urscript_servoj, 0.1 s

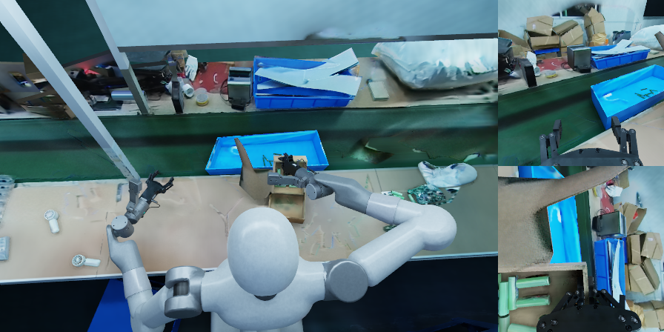R joints 109 62 -127 -121 28 26 -3, 508 -128 235, 76 40 -51, 56 -3 83, 5. L joints 9 36 -22 -91 -34 12 -48, 482 369 194, 86 -49 -12, -49 -87 6, 70. Camera -104 49 1332, 48 -3 -88, -6 -100 0
servoj([1.9043, 1.0849, -2.2227, -2.1045, 0.4955, 0.4496, -0.0510]) # right
rq_move(236) # right
servoj([0.1627, 0.6207, -0.3765, -1.5873, -0.5932, 0.2078, -0.8406]) # left
rq_move(0) # left

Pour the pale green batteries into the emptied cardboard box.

servoj([1.9010, 1.0923, -2.2293, -2.1085, 0.4790, 0.4542, -0.0711]) # right
rq_move(255) # right
